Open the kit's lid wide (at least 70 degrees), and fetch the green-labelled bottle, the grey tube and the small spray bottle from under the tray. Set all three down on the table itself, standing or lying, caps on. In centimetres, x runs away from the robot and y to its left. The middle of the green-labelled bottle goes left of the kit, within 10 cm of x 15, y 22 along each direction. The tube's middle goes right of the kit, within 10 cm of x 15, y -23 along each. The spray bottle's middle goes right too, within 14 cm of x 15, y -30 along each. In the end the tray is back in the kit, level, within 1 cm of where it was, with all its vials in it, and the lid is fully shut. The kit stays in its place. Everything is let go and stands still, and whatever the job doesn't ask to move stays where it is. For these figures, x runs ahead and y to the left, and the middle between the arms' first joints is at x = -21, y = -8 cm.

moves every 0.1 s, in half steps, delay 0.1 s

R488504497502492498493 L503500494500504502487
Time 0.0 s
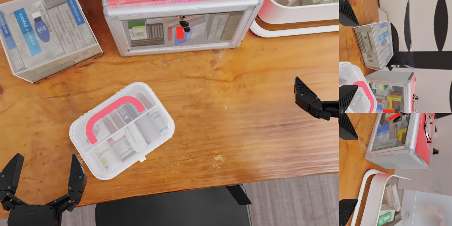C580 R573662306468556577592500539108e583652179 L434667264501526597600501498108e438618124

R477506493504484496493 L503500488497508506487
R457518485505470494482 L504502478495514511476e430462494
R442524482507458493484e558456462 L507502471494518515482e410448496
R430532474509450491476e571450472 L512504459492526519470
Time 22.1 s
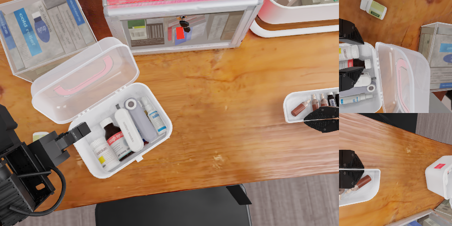C580 R582692280434575506489483598002e625622194 L446677272508592538587476542045e372596202

L620522539496490522491e650508786
L618520545496490520488e675522724
L610518546496490518491e671518651
L574510538499492512494
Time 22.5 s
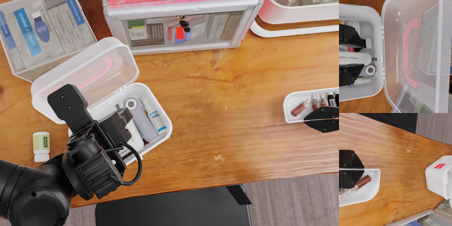C580 R582692280434575506489483598002e625622194 L467680280490593535586490550032e395596250

L549506527501496508500
L519506512499496506500e546490525
L508502503e521486512
hold
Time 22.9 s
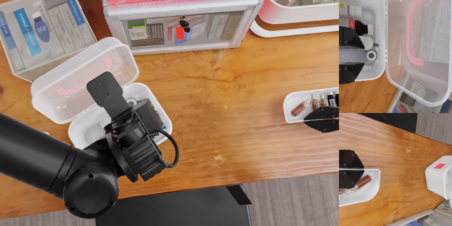C580 R582692280434575506489483598002e625622194 L476681285485593534585495553028e412597261

hold
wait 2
L495516506498500502500
L491532511496500504500
L488548517493498507500
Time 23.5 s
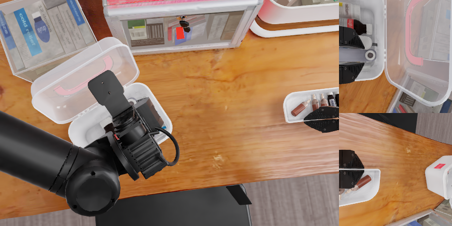C580 R582692280434575506489483598002e625622194 L476683286484593533585496552028e413596262

L488556521493496507500e525498511
L494550517496498504500e527494513
L492538517
L493530507500500502511
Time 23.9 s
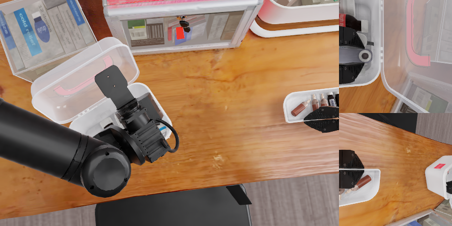C580 R582692280434575506489483598002e625622194 L474693289480593530584501554028e416597263

L496524500498500502511
L500516500500500500508
L500512498e513494505
L500514498e513494505
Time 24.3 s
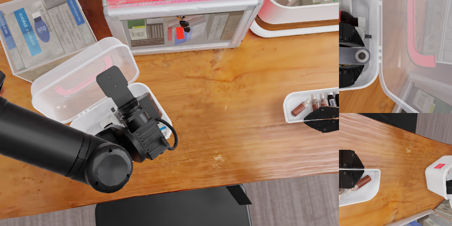C580 R582692280434575506489483598002e625622194 L473697290480593530584501554038e417599263

L498514498
L498518498
L498520496
L498514496498500500482
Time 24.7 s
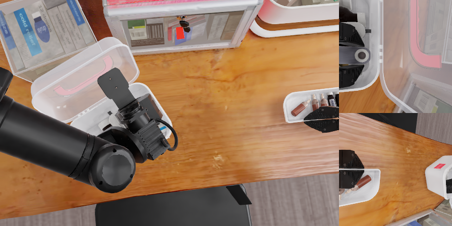C580 R582692280434575506489483598002e625622194 L473700290479593530584501554038e419599264

L501508494498500500482
L499506494498500502485
L499506494498500502485
L499504494498500500485
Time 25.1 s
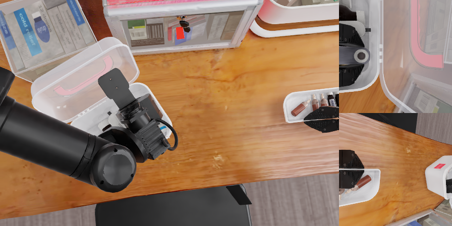C580 R582692280434575506489483598002e625622194 L473700290479593530584501554035e419600264

L499504494
L499506494
L499504494
L501504494
L501504494
L499504494
L499504494
L501504494
L501504494
L499504494
L499504494
L501504494
L501504494
L499484494498502500490
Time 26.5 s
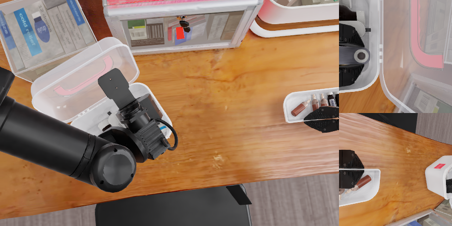C580 R582692280434575506489482598002e625622194 L473700290479593530584501554035e419599264

L499464494
L496436500500504500490
L501418506502506500490
L503410508502506498490
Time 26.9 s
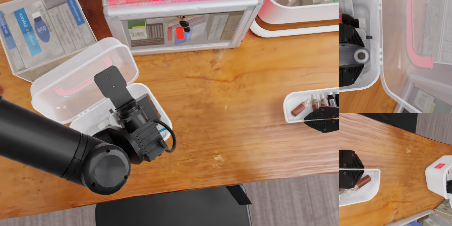C580 R582692280434575506489482598002e625622194 L473692288479594529585503552035e416594263

L503410506502508498490
L536426516504520498490e502434498
L573442528504532496490e525444507
L602466539504540498490
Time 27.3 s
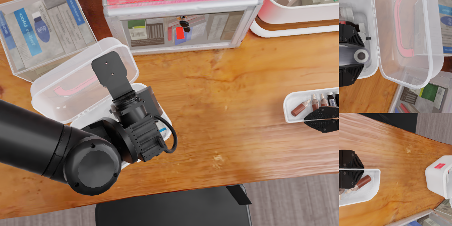C580 R582692280434575506489482598002e625622194 L477678289483594530591503542035e415583263

L616486545504544498490
L622498543504546498490
L620500543504544498490e555520516
L608532540502538498490e555546516
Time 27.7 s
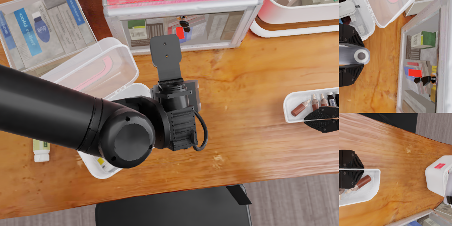C580 R582692280434575506489482598002e625622194 L501676297495593536600502510035e426580266

L597564535500532498490
L558600520500518500490
L523620513e530600499
L504610502e511602491
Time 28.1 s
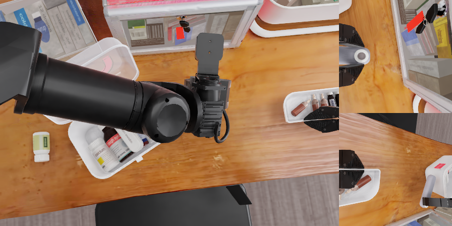C580 R582692280434575506489482598002e625622194 L518691302503593537600501490035e437591268

L505588494
L506550501
L500532502e493544489
L501512506502500498514e489532491
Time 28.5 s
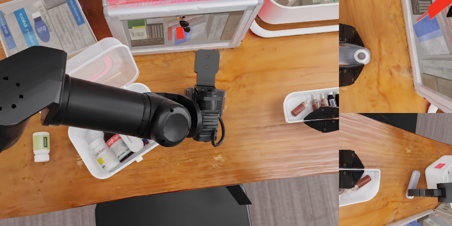C580 R582692280434575506489482598002e625622194 L518707302502593536600502490035e440605267

L500504502500498498509
L500500504500500500507
L500498504
L500496504
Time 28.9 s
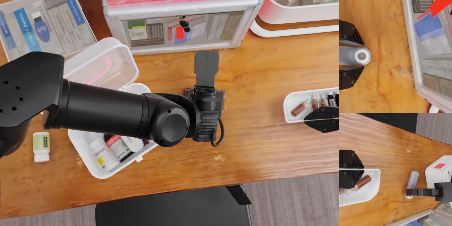C580 R582692280434575506489482598002e625622194 L518708302502593536600501491043e438608266

L502496504
L502496504
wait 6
L500482498
L500462496
L501426494
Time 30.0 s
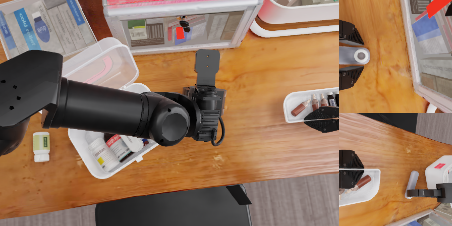C580 R582692280434575506489482598002e625622194 L519706302502593537600501490043e437607266

L499400492e464476502
L484384480501494492500e434476495
L468384462498488484500
L434420439495480475500
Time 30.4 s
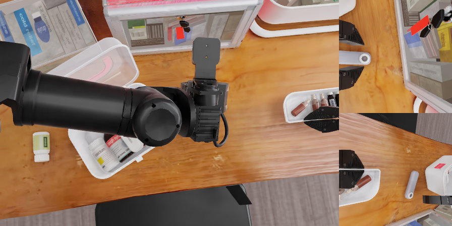C580 R582692280434575506489482598002e625622194 L515686299503593537600499494043e427602265

L411456426495472469500
L395498410492468467493e359524424
L395516408490468463493e362530400
L410536420490468465487
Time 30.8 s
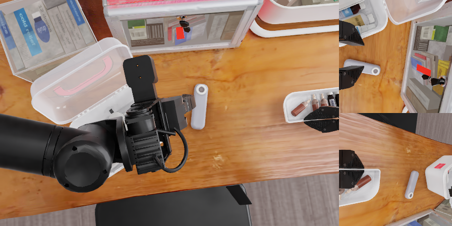C580 R582692280434575506489482598002e625622194 L497677287518591537595475516041e402603254

L431548434490468467490
L453546451490478477493
L467536466491486487500
L486516482495492493500
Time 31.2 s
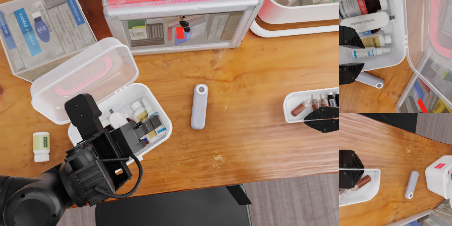C580 R582692280434575506489482598002e625622194 L485684276530588538583457534030e385610236

L495508491
L500502496
L498502496
L498502496
L500502496
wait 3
L505514507500498500500
L510528515500496500500
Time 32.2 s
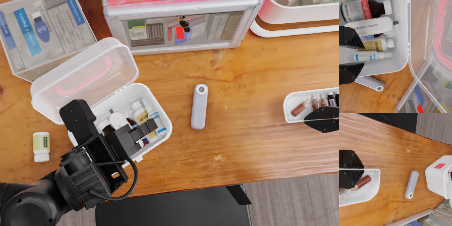C580 R582692280434575506489482598002e625622194 L484686275530588537582456538029e384611234

L516542522500492500500
L517546526500490500500
L516542522500494500500
L510536519
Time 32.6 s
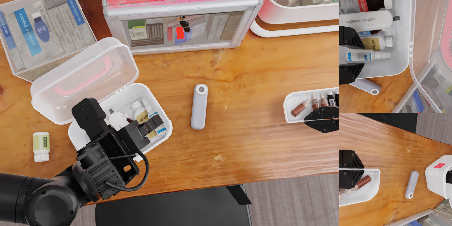C580 R582692280434575506489482598002e625622194 L487694279529588538580456542029e390616238

L505528513
L503524510
L503518506
L502516502
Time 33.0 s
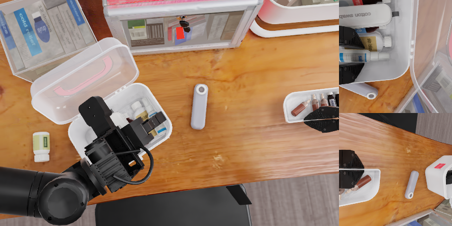C580 R582692280434575506489482598002e625622194 L488700281528588538579456542029e392619239

L502508502502500500481
L500506500500500500482
L498504498500498500485
L498504498500500502485
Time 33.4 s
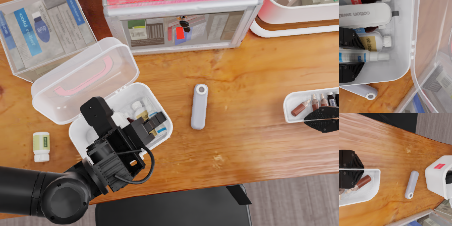C580 R582692280434575506489482598002e625622194 L488700282528588539579455542026e393620240

L498504498498500502485
L498504498
L498504500
L498504500
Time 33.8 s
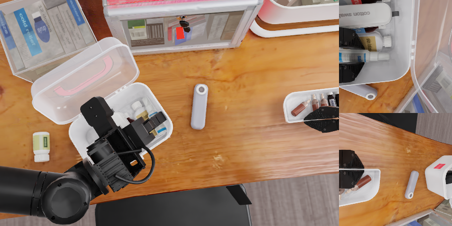C580 R582692280434575506489482598002e625622194 L488700282528588539579456542025e393620240

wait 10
L496484498
L494466495500502500490
L494438497502504500490
L494422501502506500490
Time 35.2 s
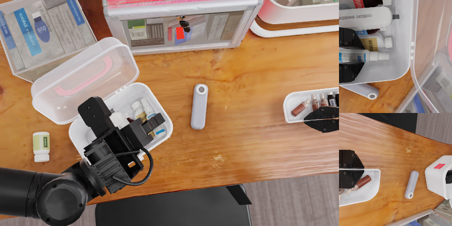C580 R582692280434575506489482598002e625622194 L487697280528589537580457542025e391618239

L498412504502506498490
L496410504504504498490
L521418510504512500490
L547428515502520502490
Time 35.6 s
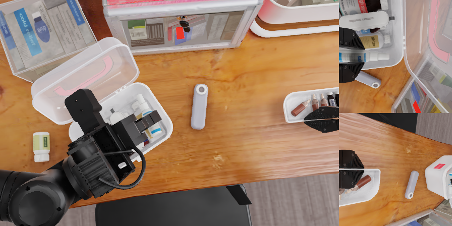C580 R582692280434575506489482598002e625622194 L486682279529589535582458539025e388610239

L583452531504530502490
L606480542506536503490
L614492545506536505490
L614494545503536506490
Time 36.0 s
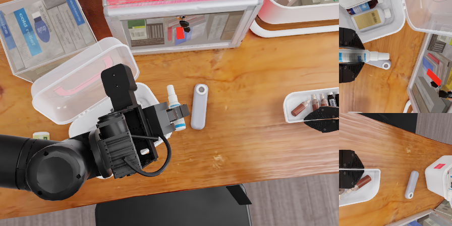C580 R582692280434575506489482598002e625622194 L504677283533590528590461519025e398605250

L616496545504536504490
L614498547504534504490
L596536539502528504490
L581568535504522502490
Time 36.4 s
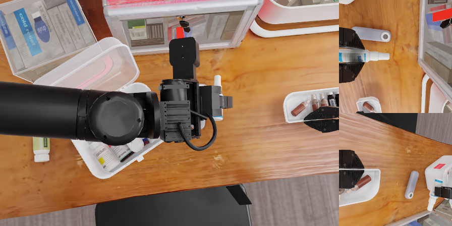C580 R582692280434575506489482598002e625622194 L527679289536591519593464493025e417603262

L542604521502512504490
L519616510
L504600502
L502574498e516552486
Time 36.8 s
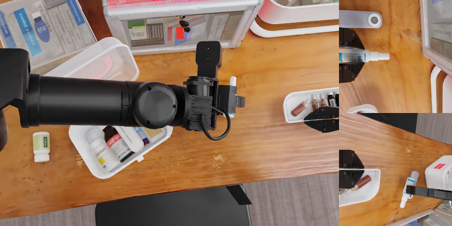C580 R582692280434575506489482598002e625622194 L536698292536592516593466486025e430609265

L504544504e505542487
L504528500
L506508505500500498514
L504500502500500498509
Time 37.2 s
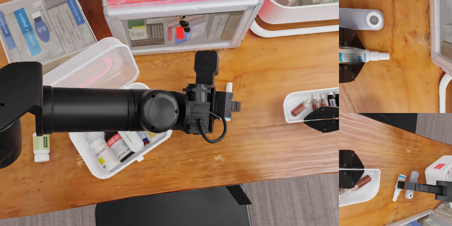C580 R582692280434575506489482598002e625622194 L536708292536592516593466486026e432616263

L502498500500500500506
L502496502
L502496502
L504496502
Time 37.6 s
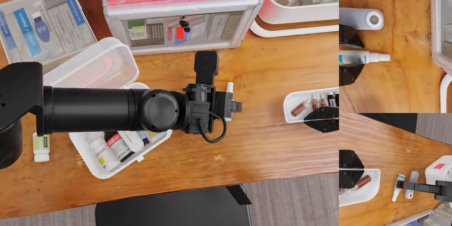C580 R582692280434575506489482598002e625622194 L536708292536592516593466486033e432616263

L504496502
L502496502
L502498502
L500498502
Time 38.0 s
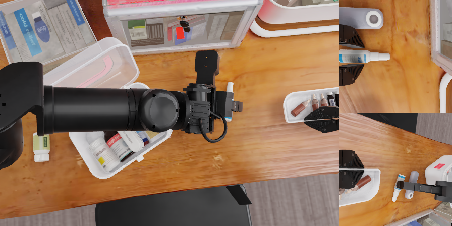C580 R582692280434575506489482598002e625622194 L536708292536592516593466486033e432616263

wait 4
L498480500
L498460500
L496424500
L494396499e465468504
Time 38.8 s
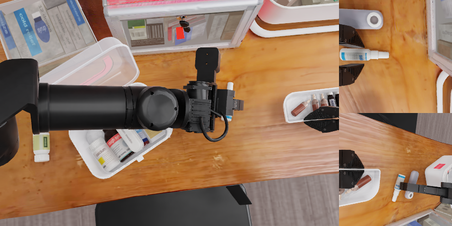C580 R582692280434575506489482598002e625622194 L536702292535592516593467486033e430613263

L480376496504502496494e448458500
L467370488504506496494
L427404472510514497495
L398434461517522496500
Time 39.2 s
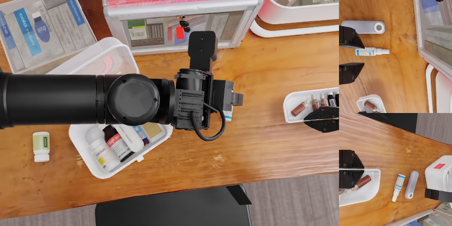C580 R582692280434575506489482598002e625622194 L529679290537591517592466482029e418605262

R486498496 L377470446516526498492
R472494495500498500498 L377482444516526498492
R449486492500494502498 L374490440514526498488
R430480492500492500498 L376488442516526498491
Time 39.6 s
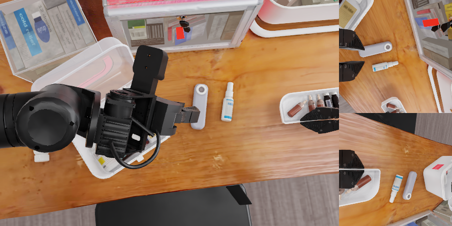C580 R578692279434575505488483598002e624622193 L504672281543588522586468461021e393597247

R409476486502490500498 L373490444516524498494
R395472483502488500498 L373488444516524498500
R388470480500488502498 L373488446516524498494
R385468481500486502498 L375488446514522498494
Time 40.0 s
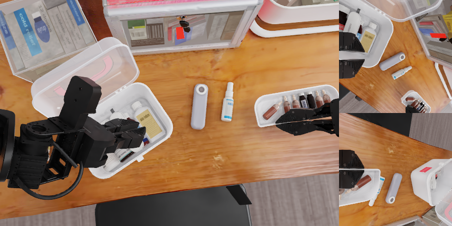C580 R560687277433575501482483597002e625622193 L478669270549584524576472441013e373593217

R387468484502486500498 L375486448516522498487
R387468484502486500498 L375484450516522498491
R385468483502486502498 L374482458517522496500
R385468483502486502498 L371482468519524496500e544516350
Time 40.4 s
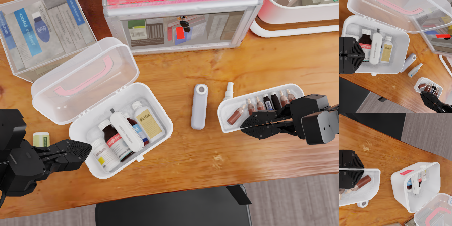C580 R537681274433574495474483595002e625623201 L451666259555580524562480425000e369594181

R385470485502486500498 L382480515516524498500e521514438
R385474487502486500498e464548575 L394478565514522498500
R380478489502486502498e446564575 L421478594512516497500
R377482487502486504498 L443482598508510499500
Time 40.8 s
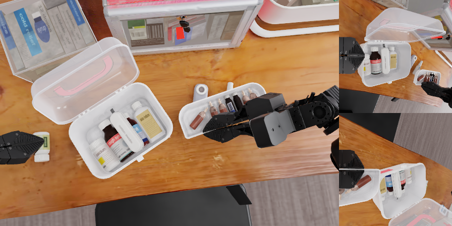C580 R515677271435575489466484593002e620629215 L429661266561575523547488413000e372595170

R378486489502484502498 L464486575506508499500
R377490489502484502498 L474492550504504498500
R378494491502486502498 L488500521
R380496489502486502498 L497502506
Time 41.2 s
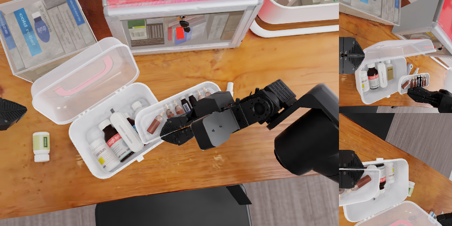C580 R491676268435574483458483589002e604641230 L422658279563574524543492410000e369594182

R382498489502486500498 L500502498
R386498490500486500498
R402498491500488502498
R418498493500490500498
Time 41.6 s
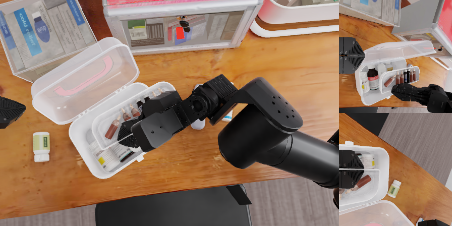C580 R469676266437574478450483585002e585647241 L422658280563574524543492410000e369594183

R442500496500492500498
R458498497
R480500500
R492498499
